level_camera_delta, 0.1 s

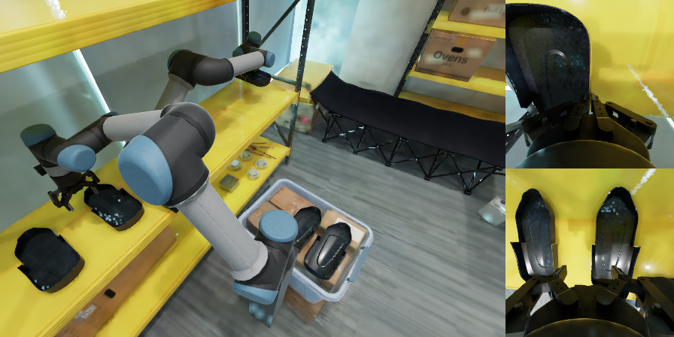R -611 695 506, -4 100 -6, 51 7 86, 85. L -50 696 1476, -21 93 31, -60 13 -79, 6. Camera 848, 0 72 69, 100 0 0

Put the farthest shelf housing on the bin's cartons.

R500500500500500500501 L544501429499522499494
